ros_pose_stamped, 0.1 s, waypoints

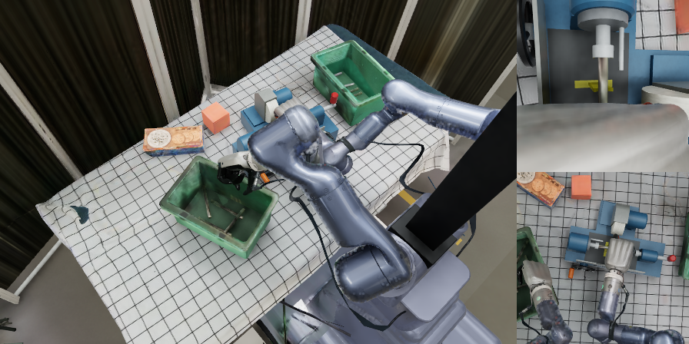R 514 -68 115, 26 13 -96, 96 -17 23, 29, tips -13 94 119, -28 118 143, -27 72 89, -41 85 76, -54 84 63. L 389 204 173, -39 19 -90, 92 0 -39, 27, tips 1 98 113, 18 124 136, 22 85 85, 38 88 75, 62 88 84. Camera -26 490 1081, 41 -34 -85, -63 -77 0
right_pose: {position: {x: 0.5137, y: -0.0677, z: 0.1152}, orientation: {x: 0.752, y: 0.643, z: 0.142, w: 0.034}}
right_gripper: {position: 0.0290}
right_thumb: {thumb_x: -0.0127, thumb_y: 0.0936, thumb_z: 0.1190}
right_index: {index_x: -0.0284, index_y: 0.1183, index_z: 0.1432}
right_middle: {middle_x: -0.0272, middle_y: 0.0717, middle_z: 0.0886}
right_ring: {ring_x: -0.0411, ring_y: 0.0845, ring_z: 0.0763}
right_little: {little_x: -0.0543, little_y: 0.0839, little_z: 0.0628}
left_pose: {position: {x: 0.3894, y: 0.2043, z: 0.1732}, orientation: {x: -0.702, y: -0.677, z: 0.074, w: 0.208}}
left_gripper: {position: 0.0265}
left_thumb: {thumb_x: 0.0009, thumb_y: 0.0985, thumb_z: 0.1131}
left_index: {index_x: 0.0179, index_y: 0.1235, index_z: 0.1360}
left_middle: {middle_x: 0.0220, middle_y: 0.0851, middle_z: 0.0848}
left_ring: {ring_x: 0.0376, ring_y: 0.0882, ring_z: 0.0750}
left_little: {little_x: 0.0621, little_y: 0.0880, little_z: 0.0843}

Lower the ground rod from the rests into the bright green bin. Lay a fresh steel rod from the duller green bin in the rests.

right_pose: {position: {x: 0.5143, y: -0.0665, z: 0.1110}, orientation: {x: 0.750, y: 0.645, z: 0.143, w: 0.036}}
right_gripper: {position: 0.0259}
right_thumb: {thumb_x: -0.0130, thumb_y: 0.0931, thumb_z: 0.1198}
left_pose: {position: {x: 0.3886, y: 0.2260, z: 0.1612}, orientation: {x: -0.645, y: -0.731, z: 0.138, w: 0.177}}
left_gripper: {position: 0.0238}
left_thumb: {thumb_x: 0.0011, thumb_y: 0.0981, thumb_z: 0.1138}
left_index: {index_x: 0.0180, index_y: 0.1243, index_z: 0.1362}
left_middle: {middle_x: 0.0219, middle_y: 0.0851, middle_z: 0.0848}
left_little: {little_x: 0.0621, little_y: 0.0880, little_z: 0.0844}
